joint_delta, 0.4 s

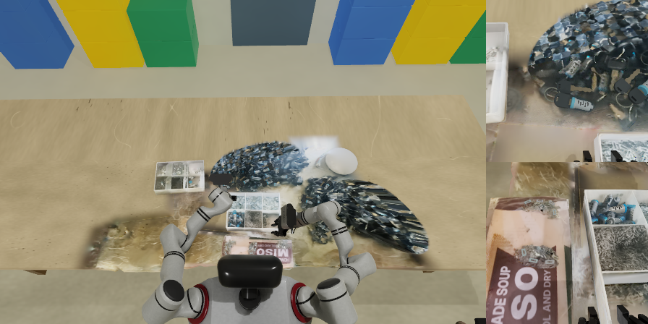R joints 29 96 -92 -85 -108 -88 115, 333 -119 47, 5 57 -82, 100 -4 4, 27. L joints -59 -111 103 68 153 82 -222, 488 94 41, 42 -4 -91, -4 -100 2, 26. Camera -97 9 1317, 53 1 -85, 0 -100 -1

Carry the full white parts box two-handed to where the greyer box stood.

R500515490510487515494499 L499495503473503474507501
